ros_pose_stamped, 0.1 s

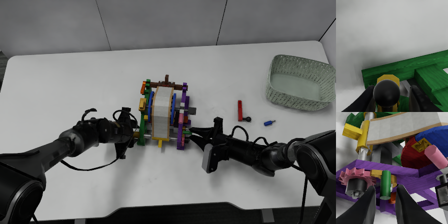R 311 -63 82, 51 79 -35, 66 -9 75, 18. L 329 119 61, 31 -31 -90, 92 -14 36, 30. Camera 14 11 861, 43 0 -90, -4 -100 -2
right_pose: {position: {x: 0.3109, y: -0.0626, z: 0.0823}, orientation: {x: -0.470, y: -0.674, z: -0.569, w: 0.019}}
right_gripper: {position: 0.0181}
left_pose: {position: {x: 0.3289, y: 0.1189, z: 0.0607}, orientation: {x: 0.754, y: 0.618, z: 0.024, w: 0.222}}
left_gripper: {position: 0.0297}

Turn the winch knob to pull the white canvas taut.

right_pose: {position: {x: 0.3127, y: -0.0821, z: 0.1233}, orientation: {x: -0.486, y: -0.651, z: -0.583, w: 0.009}}
right_gripper: {position: 0.0190}
left_pose: {position: {x: 0.3149, y: 0.1353, z: 0.0917}, orientation: {x: 0.757, y: 0.617, z: 0.023, w: 0.214}}
left_gripper: {position: 0.0289}
